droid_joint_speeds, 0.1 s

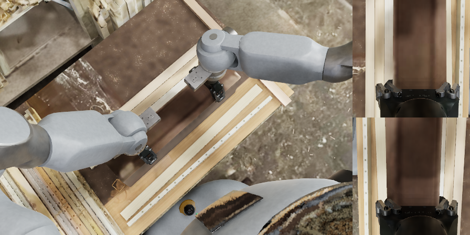R joints -37 50 -34 84 -31 -26 -65, 390 -222 112, 2 3 -100, 98 18 3, 84. L joints -13 -81 115 -87 -92 29 -9, 344 36 115, 4 -8 -100, -98 -18 -2, 86. Camera 113 60 1246, 22 -14 -97, -54 -84 0

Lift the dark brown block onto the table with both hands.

[-0.01, -0.01, 0.00, 0.03, -0.01, -0.02, 0.04, 0.00, 0.00, 0.00, 0.00, -0.03, 0.00, 0.00, -0.08, 0.00]
